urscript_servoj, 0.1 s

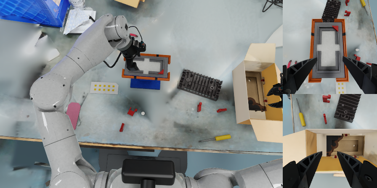R joints 48 -30 -86 -55 44 -30 76, 379 -574 184, 1 16 -99, 100 -2 1, 43. L joints -12 -66 15 -60 -40 30 -74, 529 57 209, -2 -34 -94, -100 2 1, 85. Camera 99 18 1038, 31 2 -95, 5 -100 0
servoj([0.8341, -0.5301, -1.4943, -0.9531, 0.7747, -0.5164, 1.3181]) # right
rq_move(132) # right
servoj([-0.2161, -1.1522, 0.2674, -1.0549, -0.6989, 0.5167, -1.2892]) # left
rq_move(15) # left

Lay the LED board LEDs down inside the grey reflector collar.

rq_move(131) # right
servoj([-0.2896, -1.0322, 0.2822, -1.1703, -0.6756, 0.5224, -1.3253]) # left
rq_move(16) # left
